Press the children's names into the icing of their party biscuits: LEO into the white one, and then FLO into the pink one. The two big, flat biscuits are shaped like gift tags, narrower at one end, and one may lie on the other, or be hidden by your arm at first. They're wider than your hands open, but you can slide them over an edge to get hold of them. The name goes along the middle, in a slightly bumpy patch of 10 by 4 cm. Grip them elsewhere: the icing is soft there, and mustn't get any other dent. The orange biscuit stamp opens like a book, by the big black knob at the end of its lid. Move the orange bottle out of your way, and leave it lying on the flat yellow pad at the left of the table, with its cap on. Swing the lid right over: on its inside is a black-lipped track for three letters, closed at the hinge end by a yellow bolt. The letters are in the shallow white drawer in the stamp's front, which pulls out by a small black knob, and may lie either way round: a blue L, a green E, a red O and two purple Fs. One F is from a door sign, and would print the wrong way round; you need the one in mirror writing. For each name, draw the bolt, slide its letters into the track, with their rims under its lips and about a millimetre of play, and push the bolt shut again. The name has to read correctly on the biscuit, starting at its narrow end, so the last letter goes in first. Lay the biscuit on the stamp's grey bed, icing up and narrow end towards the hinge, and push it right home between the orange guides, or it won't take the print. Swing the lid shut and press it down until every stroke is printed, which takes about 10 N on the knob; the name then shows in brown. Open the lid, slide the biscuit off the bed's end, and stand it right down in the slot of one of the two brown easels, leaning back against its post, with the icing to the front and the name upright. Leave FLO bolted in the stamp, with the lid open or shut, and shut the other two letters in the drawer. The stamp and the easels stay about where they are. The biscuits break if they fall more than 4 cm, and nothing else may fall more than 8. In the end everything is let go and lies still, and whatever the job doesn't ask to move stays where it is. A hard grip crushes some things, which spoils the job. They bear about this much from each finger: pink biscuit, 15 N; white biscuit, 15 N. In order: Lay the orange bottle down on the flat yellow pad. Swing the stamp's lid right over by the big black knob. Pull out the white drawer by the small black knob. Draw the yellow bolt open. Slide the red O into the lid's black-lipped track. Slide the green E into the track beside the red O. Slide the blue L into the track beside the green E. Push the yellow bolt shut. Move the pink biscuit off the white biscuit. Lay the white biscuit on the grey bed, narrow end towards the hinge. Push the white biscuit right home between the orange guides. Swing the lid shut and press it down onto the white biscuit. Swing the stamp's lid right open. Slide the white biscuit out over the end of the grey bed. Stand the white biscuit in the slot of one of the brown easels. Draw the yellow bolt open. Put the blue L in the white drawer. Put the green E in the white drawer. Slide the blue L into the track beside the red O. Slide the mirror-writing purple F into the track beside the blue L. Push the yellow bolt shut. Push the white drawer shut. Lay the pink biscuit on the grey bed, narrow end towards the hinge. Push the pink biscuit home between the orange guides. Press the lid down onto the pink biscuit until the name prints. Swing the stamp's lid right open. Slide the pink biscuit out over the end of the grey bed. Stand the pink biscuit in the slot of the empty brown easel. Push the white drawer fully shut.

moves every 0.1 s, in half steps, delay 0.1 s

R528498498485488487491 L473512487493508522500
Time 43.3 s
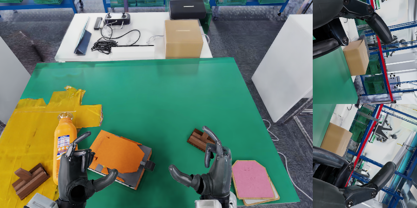C553 R520597292425481564561443555104e567625201 L466602289585467542553556436097e423623195

R554496494468478476491 L444526475483516543500
R589494487457466460493e654478475 L410540460476522567500
R605494485445456453500e693454495 L396546453470526580500
R603490486451460453494 L398542457473524575500
R590490489460464456495 L413534459478522566500
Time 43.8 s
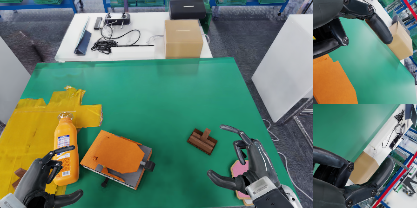C553 R541596290411528534523463590090e597617200 L445612280593527524505555417097e393616189

R582492492461468459494 L421534464477522562500
R581490495462468459500 L423534466476522560500
R581492495461468461493 L428530469479520556500
R584494498461470461495 L432528470482518551500
R582494499461468461494 L455520479487512534500
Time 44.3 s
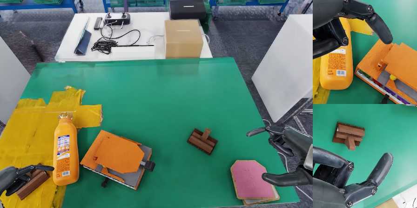C553 R561595287421561489486499599077e628591211 L425620271568573498465530411097e368599190

R582494501461468461495 L475510489492506518500
R578494501463472463494 L495502497499502504500
R574492500466476466500 L509496502503498495500
R548488504479484480495 L509496502503498495500
R521486510492492491500 L504498501
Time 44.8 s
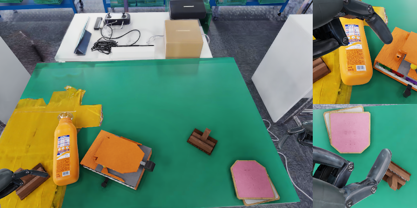C553 R579594286448570451468537587065e637570224 L424621270564577496463526411097e364594191

R501494506500498500500
R491498504507504505500e506482490
R492502500e506480489
R501504496
hold
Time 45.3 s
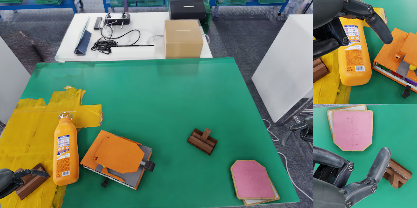C553 R579593287447570452468535588064e637569225 L424621270564577496463526411097e364594194

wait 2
L492520528507514513500
L484540557514528526500
L472560596521544540500
L467576620527554549500
L465570624526548545500
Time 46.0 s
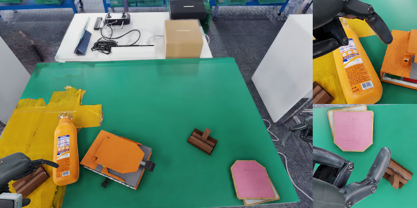C553 R579593286447570452468536588063e637569225 L419634287538592492431523432097e364597213

L473562612521542539500
L477558603520538537500
L478558597520538535500
L480552586515534530500e524452609
L476546579512528528500
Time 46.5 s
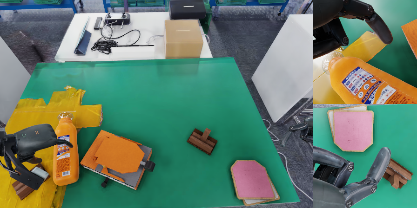C553 R579593286447570452468536588063e637569225 L413651312506600501407506465097e371597242

L480526551511516520500
L487510527504506511500
L497502505500500502500
L501494494497496497500
L498496492
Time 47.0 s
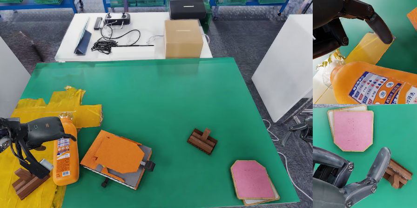C553 R579594286447570452468536588063e637569225 L412654318498600505404500472097e374590254

L495500495
L496500499
L496500499
L496500499
L496500499
hold
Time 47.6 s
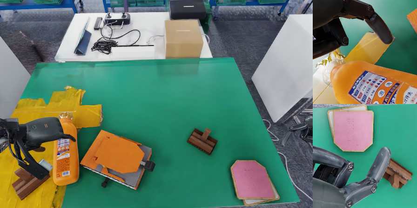C553 R579594286447570452468536588063e637569225 L411654318498600505404500471097e373590253

hold
hold
L500520492
L502540483500498500500
L504560483
L504570489
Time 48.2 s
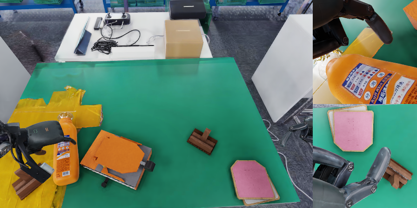C553 R579594286447570452468536588063e637569225 L411661316499600505405500470097e375592252

L503552497
L502528500
L503506503
L502496500
L502494500
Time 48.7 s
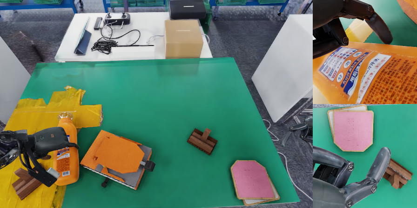C553 R579594286447570452468536588063e637569225 L411668315499600504405500470097e379596253

hold
L500498502502500500460
L500500502500500500460
L498502498500500502473
L498502498500500500474
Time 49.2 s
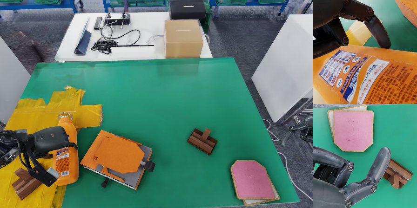C553 R579594286447570452468536588063e637569225 L412667316499600505405500470081e378595253

L498502498500500500474
hold
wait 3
L498482500
L498462500
L488440511512484497490
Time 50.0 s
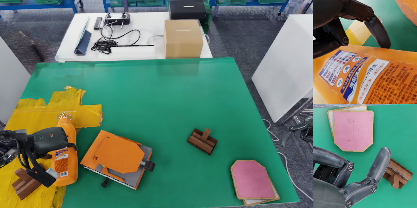C553 R579594286447570452468536588063e637569225 L410664315497600504405499470081e375594250

L481428518521470493490
L468442513527454492490
L467454515533442491490
L467466509529450492490
L473470510525460491490
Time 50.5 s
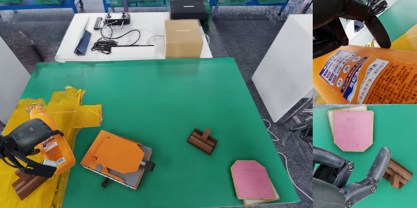C553 R579594286447570452468536588063e637569225 L402651319495596527426515435081e365591239

L474478512516460490490
L474486512510458492490
L474488514502456489490
L473490516493454487490
L476490520497454486490
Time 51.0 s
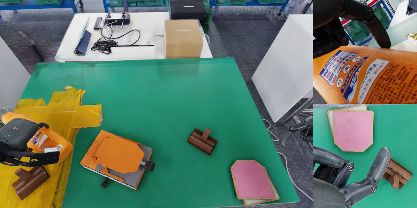C553 R579594286447570452468536588063e637569225 L393648323489595529460523411081e364592234

L478492519502456489490
L475496516502456489490
L475496518502456489490
L473498518502456489490
L474498520502456489490
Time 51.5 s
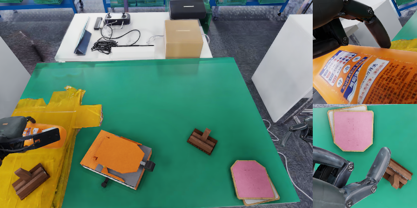C553 R579594286447570452468536588063e637569225 L385648326486596524502524403081e370599234

L472502520504454489490e597604483
L472510514503452485490
L472518510501452484490
L471514517501452487490
L474522520497454484490
